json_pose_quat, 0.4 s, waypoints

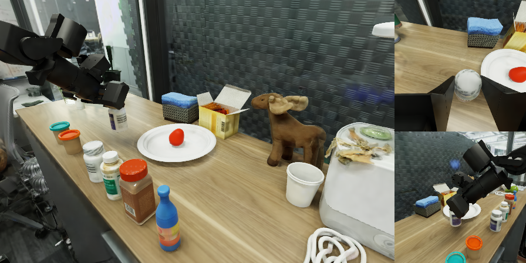R 499 181 118, 73 22 -65, 28 -96 0, 35. Camera 252 -370 308, 65 62 -45, 69 -72 -1
{"arm": {"position": [0.499, 0.181, 0.118], "rotation": [0.062, -0.898, -0.130, -0.416], "gripper": 0.035}}

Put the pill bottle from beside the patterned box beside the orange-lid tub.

{"arm": {"position": [0.416, 0.155, 0.104], "rotation": [0.071, -0.893, -0.147, -0.418], "gripper": 0.025}}
